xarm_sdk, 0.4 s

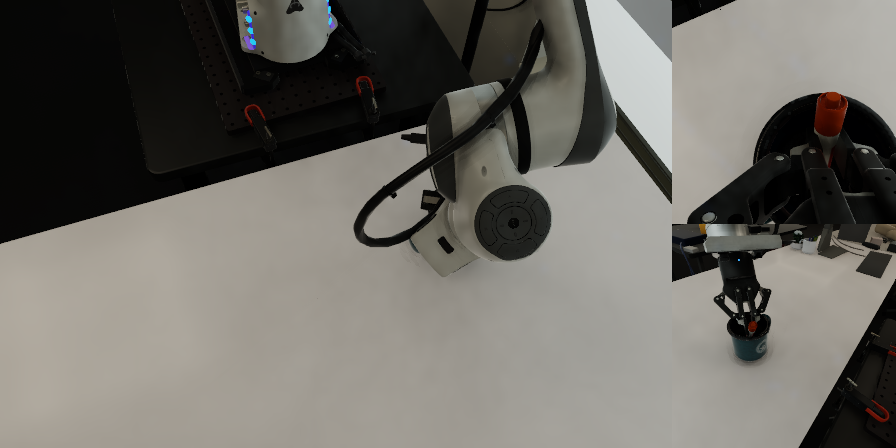R 462 125 93, -50 29 -82, 50 87 0, 17. Camera 832 -216 825, -47 18 -86, 35 94 0
arm.set_servo_cartesian([461.6, 125.3, 93.3, -179.7, -35.4, 149.9])
arm.set_gripper_position(163)

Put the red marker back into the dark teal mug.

arm.set_servo_cartesian([461.7, 124.9, 91.8, -180.0, -35.1, 150.2])
arm.set_gripper_position(0)
